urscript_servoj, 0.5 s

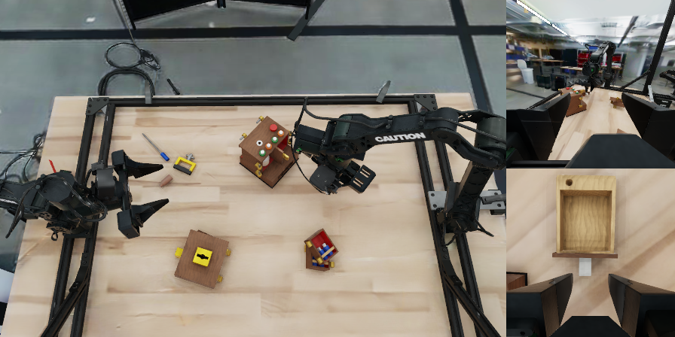R joints -20 103 64 -51 12 -70, 137 -177 54, 20 -6 -98, -63 -78 -8, 37. L joints -11 2 1 4 -25 -4, 28 222 215, 24 -97 4, -97 -24 9, 79. Camera -309 19 1022, 42 1 -91, -1 -100 -1
servoj([-0.3478, 1.8043, 1.1235, -0.8842, 0.2042, -1.2206]) # right
rq_move(135) # right
servoj([-0.1961, 0.0403, 0.0186, 0.0727, -0.4412, -0.0658]) # left
rq_move(0) # left

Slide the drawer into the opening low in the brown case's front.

servoj([-0.3771, 1.8522, 1.0850, -0.7772, 0.1936, -1.2416]) # right
rq_move(138) # right
